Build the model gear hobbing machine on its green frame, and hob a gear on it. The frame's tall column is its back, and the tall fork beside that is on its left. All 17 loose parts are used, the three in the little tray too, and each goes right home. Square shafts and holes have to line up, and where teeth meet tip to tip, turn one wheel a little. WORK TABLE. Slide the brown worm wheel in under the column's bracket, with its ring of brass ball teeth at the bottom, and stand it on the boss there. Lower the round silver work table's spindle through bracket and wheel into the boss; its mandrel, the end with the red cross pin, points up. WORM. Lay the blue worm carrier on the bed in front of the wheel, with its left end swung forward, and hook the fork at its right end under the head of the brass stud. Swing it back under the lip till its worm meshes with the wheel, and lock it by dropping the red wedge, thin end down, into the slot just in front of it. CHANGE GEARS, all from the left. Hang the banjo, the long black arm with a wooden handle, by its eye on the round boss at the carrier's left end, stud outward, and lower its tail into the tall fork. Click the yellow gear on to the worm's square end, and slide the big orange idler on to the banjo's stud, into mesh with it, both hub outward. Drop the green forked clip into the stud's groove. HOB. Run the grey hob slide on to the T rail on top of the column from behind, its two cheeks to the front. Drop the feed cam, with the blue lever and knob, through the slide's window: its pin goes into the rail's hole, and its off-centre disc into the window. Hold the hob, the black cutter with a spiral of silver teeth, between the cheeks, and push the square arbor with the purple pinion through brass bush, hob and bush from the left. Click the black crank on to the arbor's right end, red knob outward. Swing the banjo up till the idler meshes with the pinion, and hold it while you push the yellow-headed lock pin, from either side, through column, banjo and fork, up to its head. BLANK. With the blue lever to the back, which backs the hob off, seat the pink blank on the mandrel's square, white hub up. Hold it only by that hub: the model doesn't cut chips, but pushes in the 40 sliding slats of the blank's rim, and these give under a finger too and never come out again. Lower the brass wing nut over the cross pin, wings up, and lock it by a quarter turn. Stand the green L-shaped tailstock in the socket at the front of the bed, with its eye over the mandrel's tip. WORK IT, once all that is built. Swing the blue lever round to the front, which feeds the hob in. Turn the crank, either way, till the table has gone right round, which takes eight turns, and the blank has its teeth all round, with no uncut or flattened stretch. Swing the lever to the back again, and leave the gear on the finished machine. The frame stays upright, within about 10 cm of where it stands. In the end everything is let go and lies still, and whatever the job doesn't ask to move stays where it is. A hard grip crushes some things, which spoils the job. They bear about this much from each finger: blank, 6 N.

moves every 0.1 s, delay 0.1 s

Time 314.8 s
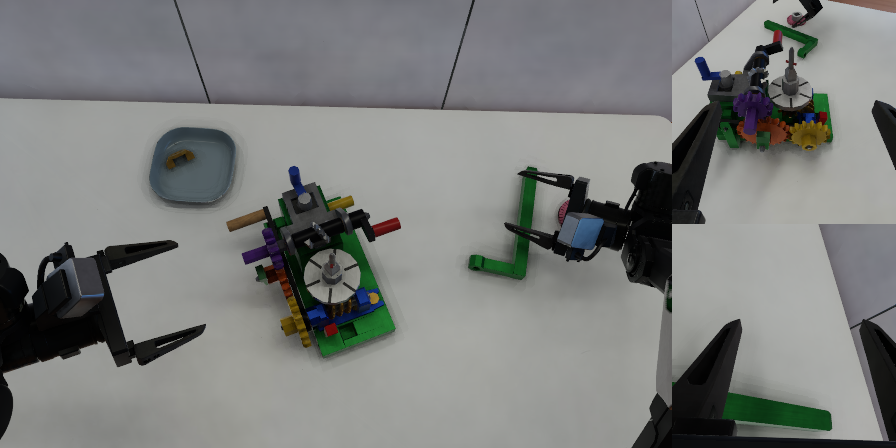C569 R563707337413525543520440577075 L459663292590522539539501408097

R528506505489508501500
R531507505490509500500
R535509503486510501500
R529507503489508501500
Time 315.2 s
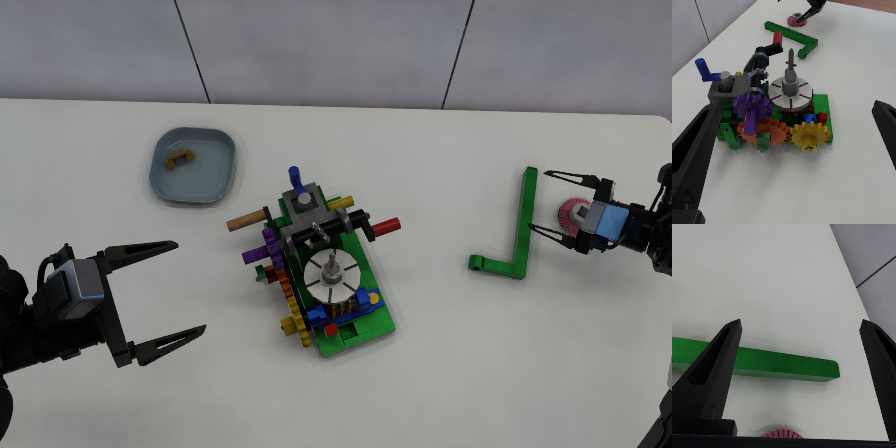C569 R574709337417531547530453583075 L459663291590522539540501408097

R531507503489508500500
R535510500486509501500
R530508501489508501500
R532509498488508501500
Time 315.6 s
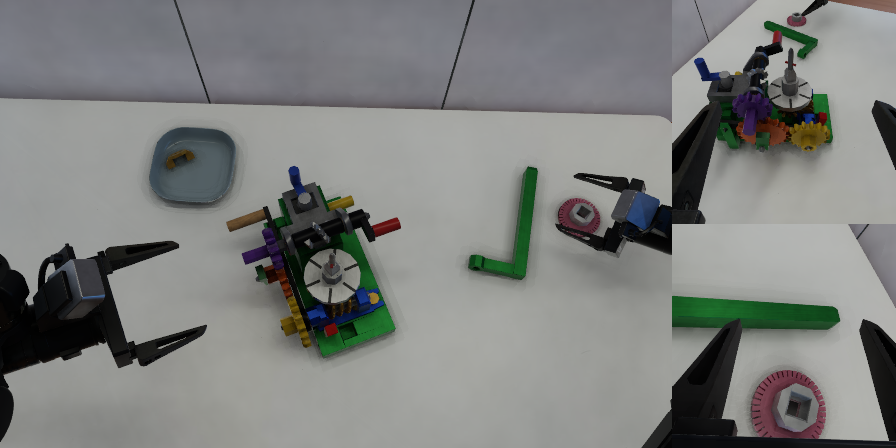C569 R585711337422538550539467586075 L460663291590522539540500408097

R533508495486508502500
R528506497489507502500
R525508495490506502500
R521508493489505502500
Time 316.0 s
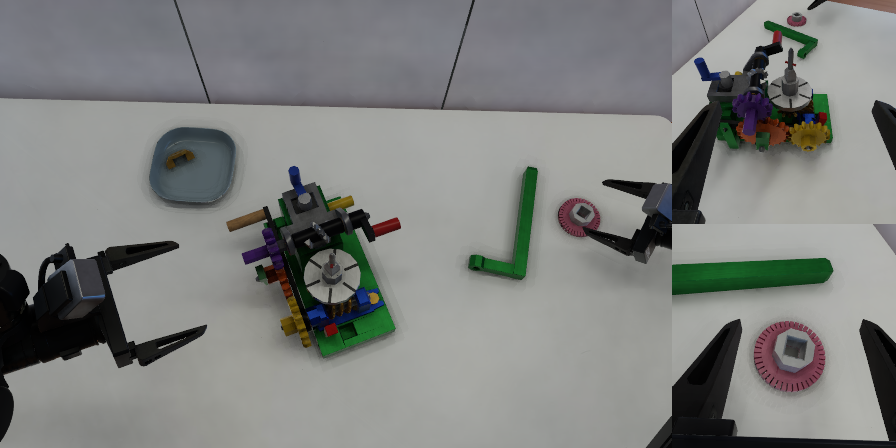C569 R594712336425543550547480586075 L460663291590522539540500408097

R520507493490506502500
R517506495492505501500
R511505496494503501500
R508506498495502501500
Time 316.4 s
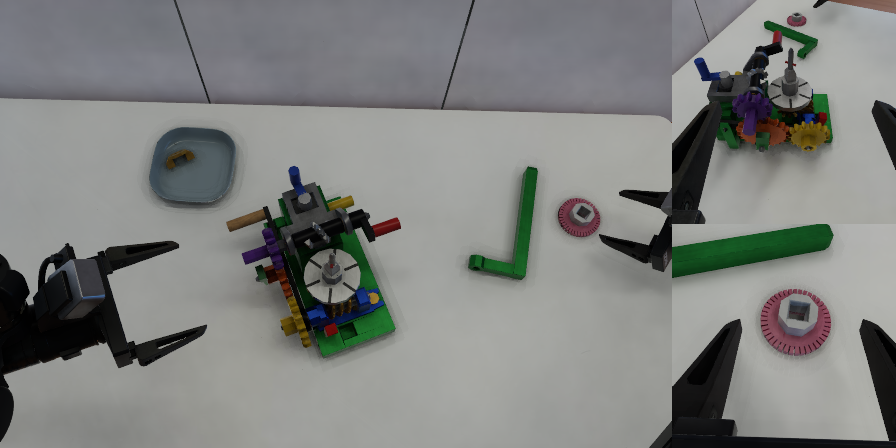C569 R600713333427547550552491585075 L460663291590522539540500408097

R506509498495502501500
R505510497495502501500
R504510497495502501500
R504509497495502501500
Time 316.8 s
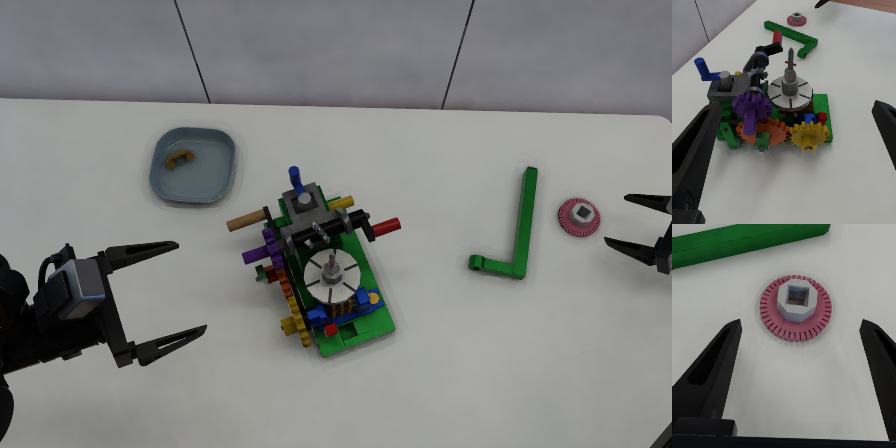C569 R603715332428549549554495584075 L460663291590522539540500408097

R503508497495502501500
R502506498497502501500
R501504499
R501502499
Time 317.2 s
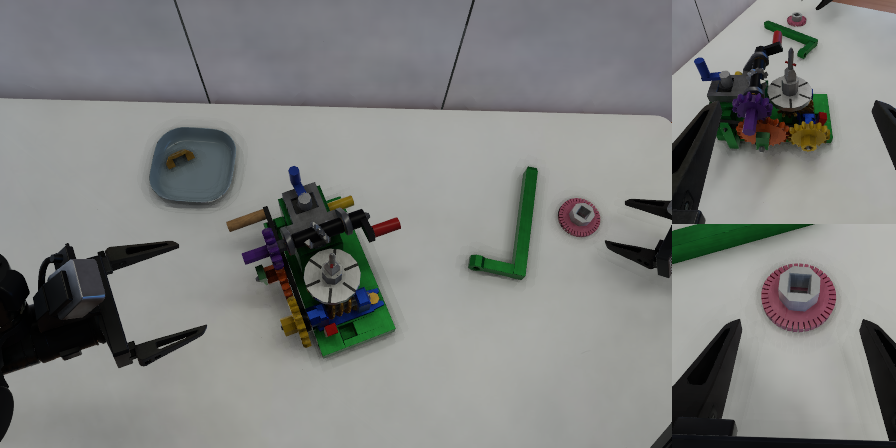C569 R603717331428550548556500583075 L460663291590522539540500408097

hold
hold
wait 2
R495501502495501495486
R491502504491502489486
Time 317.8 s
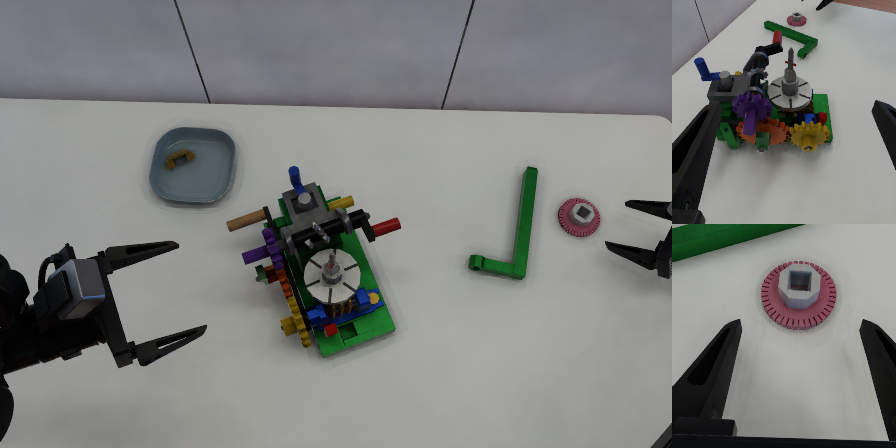C569 R604718331429552548557501582073 L460663291590522539540500408097

R485499507492502486492
R480496510493502485500
R479500510497500491500
R480503510500498496500
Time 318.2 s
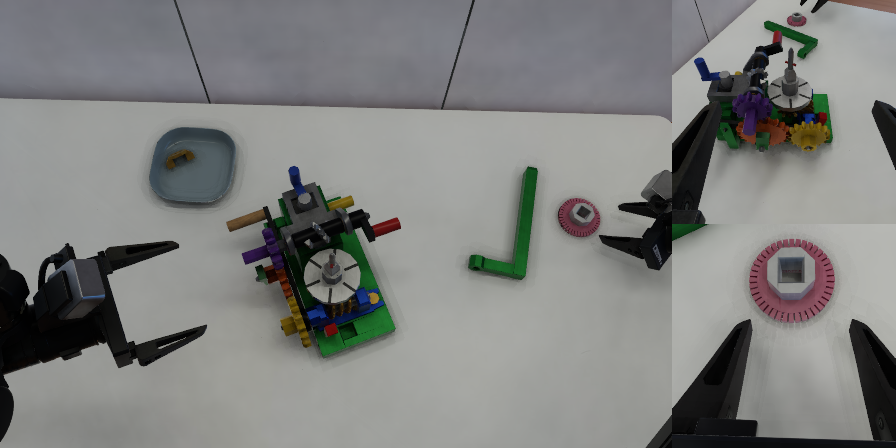C569 R602720334443569544563502578062 L460663291590522539540500408097

R484508507
R487509506
R490507504
R492507503
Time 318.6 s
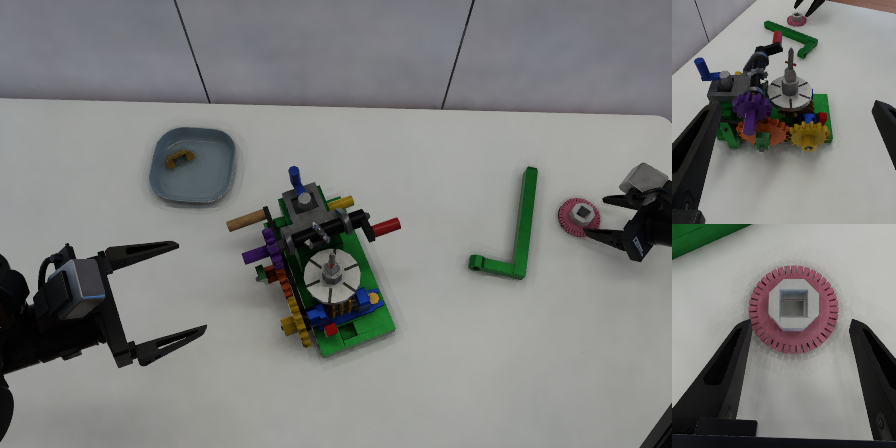C569 R597722337444570544562500578062 L460663291590522539540500408097

R492507503
R492507503
R492507503
R493507502
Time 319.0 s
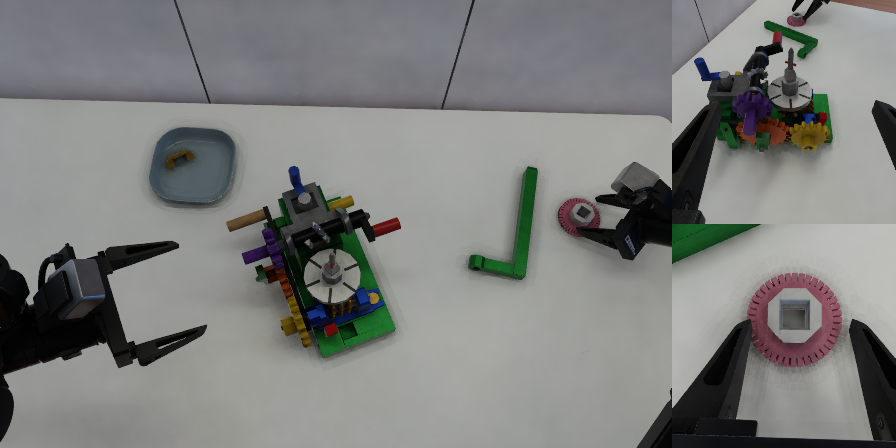C569 R596723338444570544562500578062 L460663291590522539540500408097

R494505501499499500474
R496503500499500500474
R497501501500500500486
R497501500
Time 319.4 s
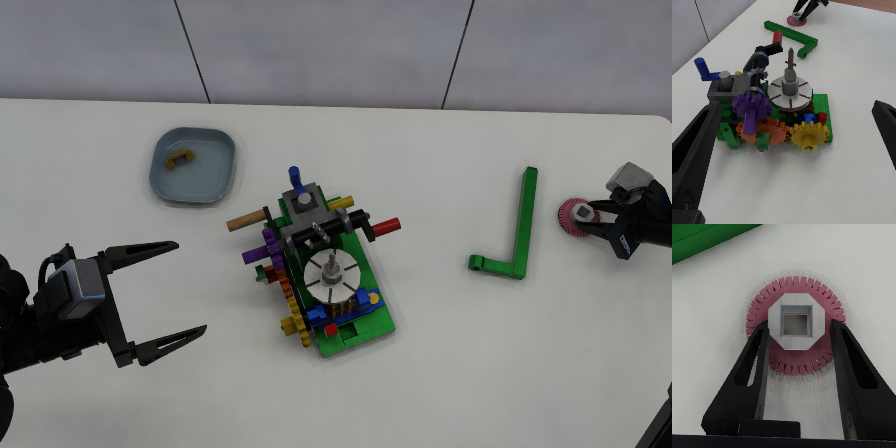C569 R595725338444571544562500578038 L460663291590522539540500408097

R497500500
R497500500
R498500500
hold
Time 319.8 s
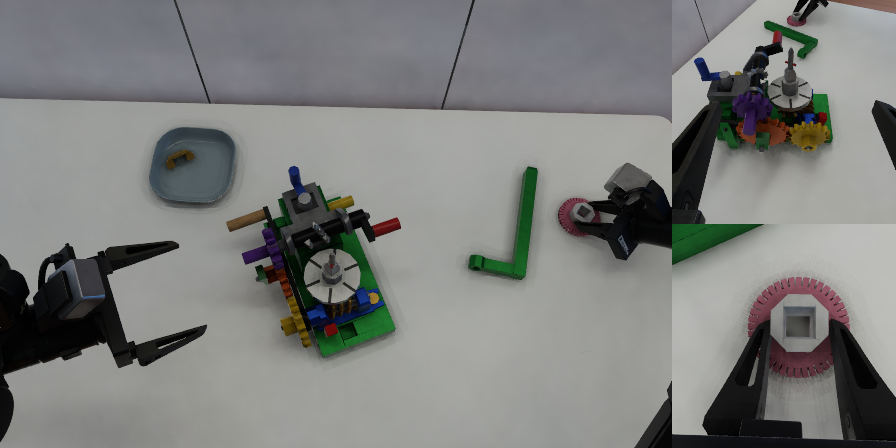C569 R594725338444571544562500579037 L460663291590522539540500408097

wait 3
R500500500500500500495
R500500500500500500495
R500500500500500500495
hold
